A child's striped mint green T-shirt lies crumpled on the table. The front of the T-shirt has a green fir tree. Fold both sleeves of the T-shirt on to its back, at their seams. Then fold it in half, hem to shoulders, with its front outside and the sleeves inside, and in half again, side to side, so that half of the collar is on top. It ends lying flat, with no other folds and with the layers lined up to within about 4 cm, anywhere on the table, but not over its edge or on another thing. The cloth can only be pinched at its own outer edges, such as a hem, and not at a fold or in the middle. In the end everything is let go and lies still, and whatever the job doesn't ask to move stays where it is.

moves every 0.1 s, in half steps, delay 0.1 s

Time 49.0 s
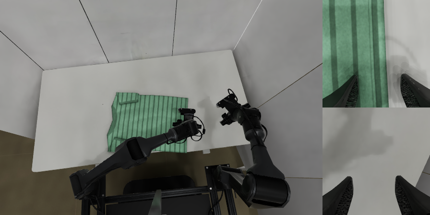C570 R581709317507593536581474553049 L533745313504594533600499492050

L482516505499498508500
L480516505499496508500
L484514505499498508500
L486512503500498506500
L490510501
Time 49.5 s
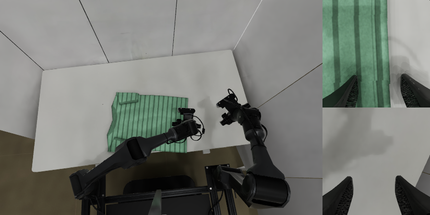C570 R581709317507593536581474553049 L531746313502594533600501492050

L494510500
L496508498
L496508498
L496508498
L498506498
L498506498
L498506498
L498506498
L498506498
L498504498
L498504498
L498504498
L498504500
L498504500
L498504498
L498504500
L504504500500500500460
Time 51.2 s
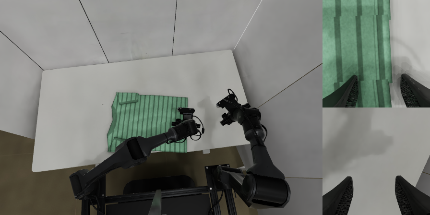C570 R581709317507593536581474553049 L531746314501594534600502492050

L508506499500500500460
L512506497500500500466
L510510495498500500484
L507508492498500502489
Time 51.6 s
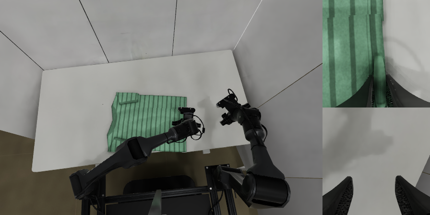C570 R581709317507593536581474553049 L531746315501594534600502493012

L505508492498500502489
L505508492498502500489
L505508492
L505508490
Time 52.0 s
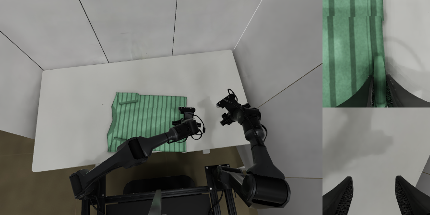C570 R581709317507593536581474553049 L532746315500594534600502494012

L503508490
L503508492
L503508490
L503508490
L503508492
L503492492
L501474492498502498490
L495430492497502490490
L486386493497502484490
L478348503500502476490
L475320512504502468490
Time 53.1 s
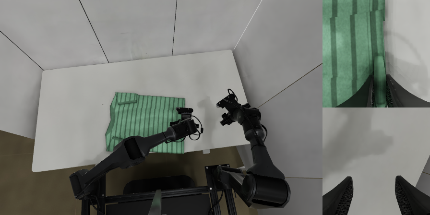C570 R581709317507593536581474553049 L527741312499595530600503494012

L461320517504502466490
L451328515504502466490
L435344516504504466490
L425352513506504466490
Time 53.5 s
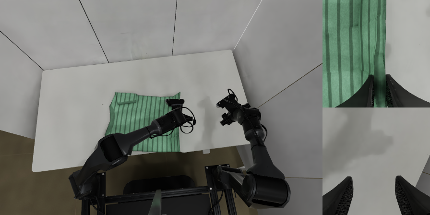C570 R581709317507593536581474553049 L517719314509595528600491496012

L413366514506504468490
L403376516508504468490
L395392517508504468490
L389406517510504469490
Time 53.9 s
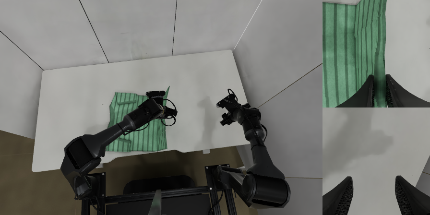C570 R581709317507593536581474553049 L497703316521594526598479497012

L385422516510504469490
L381434518512504469490
L381450518512506469490
L380460520514506469490
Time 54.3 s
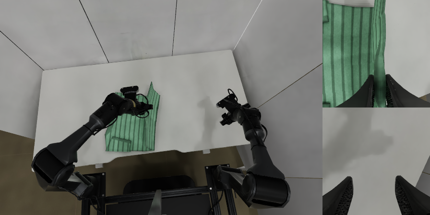C570 R581709317507593536581474553049 L474698317533591523594466499012

L382478520514506471490
L384490520516504473490
L388506521518504475490
L392520521518504477490
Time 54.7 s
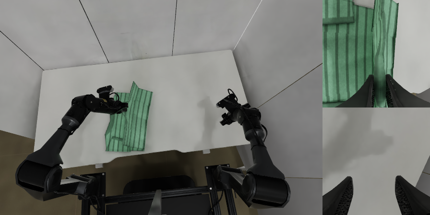C570 R581709317507593536581474553049 L453703319546586523588453500012

L401536520516504477490
L408552520514506477490
L423574519514506477490
L433584518514504475490
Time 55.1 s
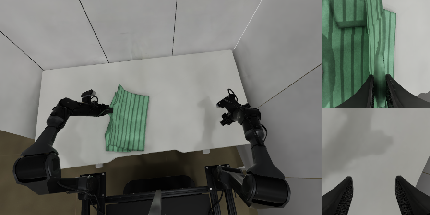C570 R581709317507593536581474553049 L436715320557578524581441500012

L455584517514504477490
L473580518511504479490
L489552519513502485490
L497530518513502489490
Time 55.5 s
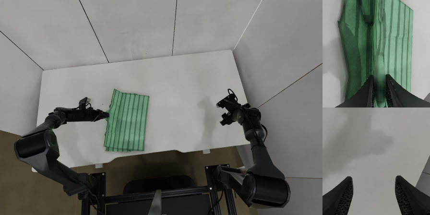C570 R581709317507593536581474553049 L430732320567570524572431500012

L499504518512502495490
L501492516510502499490
L501484514510504501490
L501482514510504501490
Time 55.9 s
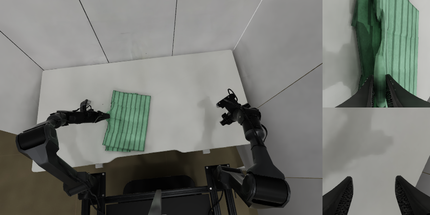C570 R581709317507593536581474553049 L430735320569568525570429500012

L501482514510502501490
L501482514510502501490
L501482514508502501490
L501484512506502500490
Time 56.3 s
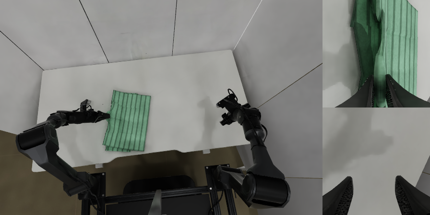C570 R581709317507593536581474553049 L430734321569568526570429499012

L499486510506502500490
L499490508
L500494504
hold
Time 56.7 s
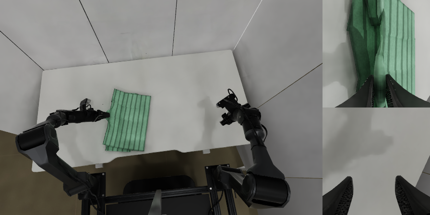C570 R581709317507593536581474553049 L430733322569567527570429496012

hold
hold
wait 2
R484502507500492500492 L500500500500500500539
R467504512500486500492 L500500500500500500539
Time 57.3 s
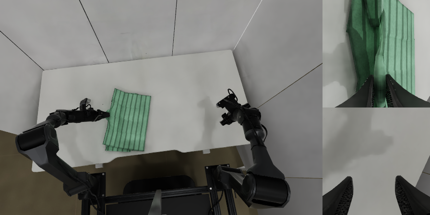C570 R581709317507593536581474553046 L430733322569567527570429496021

R420510529500468502500 L488486499504498504529
R383514544502454502500 L476472498508496507509
R360514557502448504500 L446488462498492530500
R354512563504448504500 L421516423483490551500
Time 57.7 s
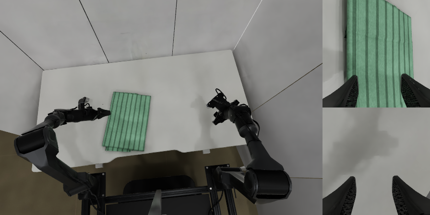C570 R568712321499594535570476567042 L428729323567568530572431494050

R352510562504452504500 L403556395469490568500
R350512560502454506500 L393580389463492578500
R350512560502460506500 L386574404474492585500
R350512558502462506500 L377560422488494589500
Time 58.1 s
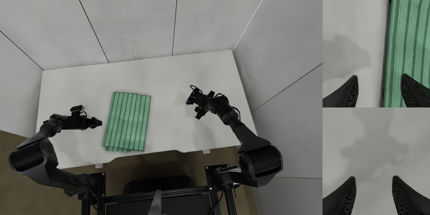C570 R544716331488594532549477584042 L414736308538590521592461503050

R348512558502466506500 L390528461514502585500
R348512556500468504500 L404502494533510578500
R350512554498470504500 L456476529552524558500
R353514548498472504500 L505458550566534538500
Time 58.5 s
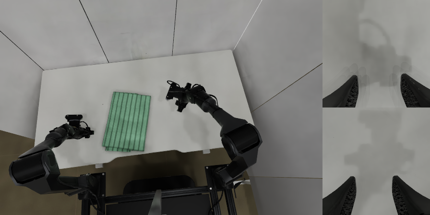C570 R516720343478593529530478593042 L396740301491595529600510498050

R353514546496476504500 L543456547561538518500
R400508528498484502500 L564466530546536497500
R402506526496484502500 L607464523543546481500
R388512533496484502500 L646466498536554466500
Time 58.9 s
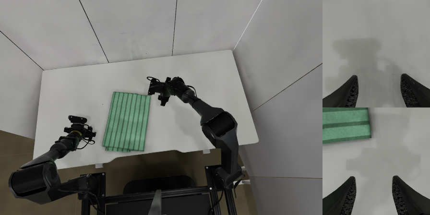C570 R497723350474593525521480596042 L401735307492583555597519485050

R367520543496484504500 L668468477531558456500
R380548532496484504500 L665478459519554451500
R404570522494488502500 L658486446511554453500
R443578510494494502500 L621508460508540466500
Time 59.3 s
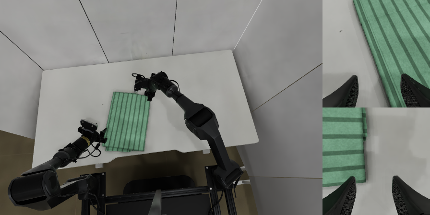C570 R477732358470593521513482597042 L428730303530571564589503455050

R470574502 L588530478507530478500
R484548499 L545538493509516493500
R484524503 L516530501508504501500
R488514499 L506516500
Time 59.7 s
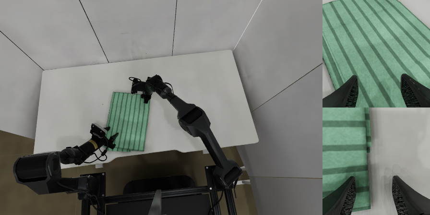C570 R474742359470594519512484598042 L438734301542566562583499444050

R492514497 L506508496
R494512496 L507504492
R496512494 L509504491498502494500
R496512494 L509504491498502494500
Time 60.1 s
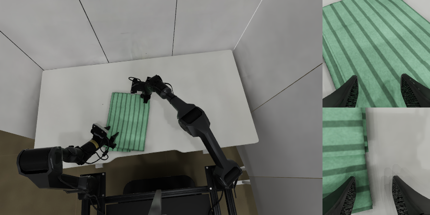C570 R473742359469593520513483598042 L438736302541566563583502445050

R496512494 L509504491498502494500
R498510494 L507502492
R498510496 L504500496
R498510494
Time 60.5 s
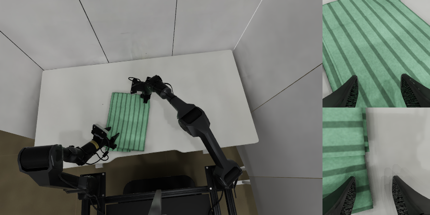C570 R473742359469593520512483598042 L439736301543565563583500444050

R498510494
R498510494
R500510494
R499510492498498498460
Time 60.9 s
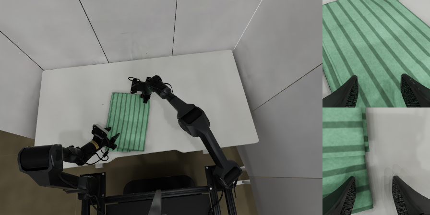C570 R473742359469593520512483598042 L439736301543565563583499444050

R499510490498498498460
R502508494498500498474
R506508496500500498488
R508508499498502498488
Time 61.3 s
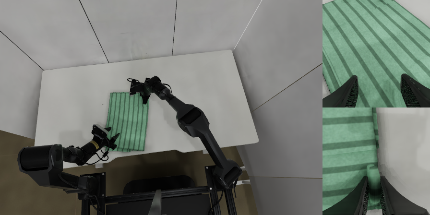C570 R472743358469593520511483598012 L439736301543565563583499444050

R508506499498502498488
R508506499
R508506499
R508506499
R506506498
R506506496
R506506498
R506506498
R506506496
R506494504510500497490
R507482511522500495490
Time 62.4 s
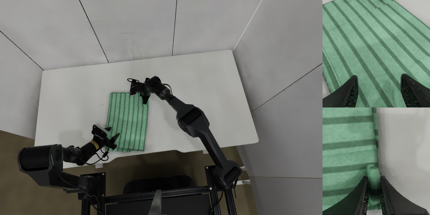C570 R472743358469593521511482598012 L439736301543565563583499444050

R511480541532502496490
R513478571536502494490
R514480585532502496490
R518480591528502498490
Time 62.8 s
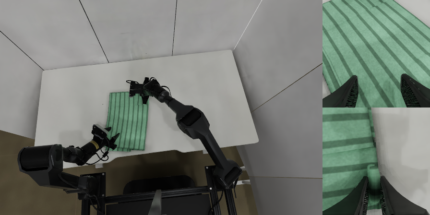C570 R471742363471589535508466594012 L439736301543565563583499444050

R519482575520502499490
R520484561516504499490
R518486527510502499490
R514490501508502499490
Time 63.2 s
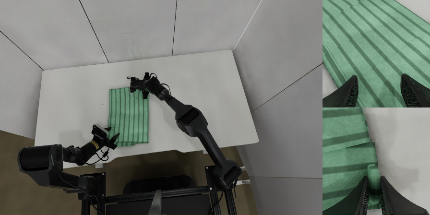C570 R472742371471586541508459591012 L439736301543565563583499444050

R511492483506502498490
R510496471
R510496475
R507496482
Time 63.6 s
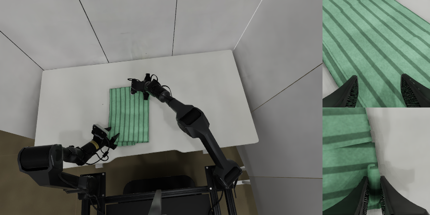C570 R473742369471584545509456589012 L439736301543565563583499444050

R507494488
R505494490
R505494490
R505494490
R505494492
